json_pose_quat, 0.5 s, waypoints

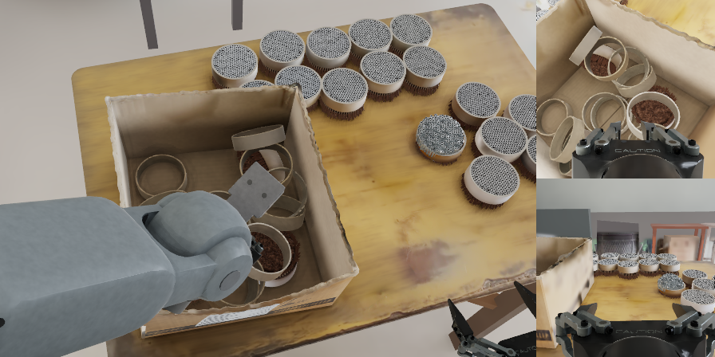R 420 -334 163, 93 25 -28, 26 -97 1, 101. L 503 1 153, 45 -13 -88, -62 -76 -21, 29. Camera 169 3 870, 51 -5 -86, -1 -100 6
{"right": {"position": [0.420, -0.334, 0.163], "rotation": [0.075, -0.792, -0.106, -0.597], "gripper": 0.101}, "left": {"position": [0.503, 0.001, 0.153], "rotation": [0.022, -0.906, 0.348, -0.239], "gripper": 0.029}}

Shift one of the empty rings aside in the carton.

{"left": {"position": [0.537, -0.008, 0.096], "rotation": [0.016, -0.908, 0.342, -0.240], "gripper": 0.028}}
